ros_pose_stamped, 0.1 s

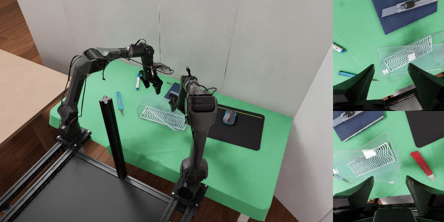R 274 -123 129, 5 15 -99, -32 -94 -15, 81. L 380 87 128, -3 -15 -99, -34 -93 15, 80. Camera -523 -464 1054, 62 32 -72, 46 -89 0
right_pose: {position: {x: 0.2740, y: -0.1234, z: 0.1288}, orientation: {x: -0.984, y: 0.162, z: -0.011, w: 0.076}}
right_gripper: {position: 0.0810}
left_pose: {position: {x: 0.3797, y: 0.0869, z: 0.1276}, orientation: {x: 0.982, y: -0.171, z: 0.000, w: 0.075}}
left_gripper: {position: 0.0804}

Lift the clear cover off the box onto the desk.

right_pose: {position: {x: 0.2722, y: -0.1165, z: 0.0953}, orientation: {x: -0.983, y: 0.166, z: -0.010, w: 0.079}}
right_gripper: {position: 0.0794}
left_pose: {position: {x: 0.3759, y: 0.0900, z: 0.0970}, orientation: {x: 0.983, y: -0.170, z: -0.013, w: 0.075}}
left_gripper: {position: 0.0801}
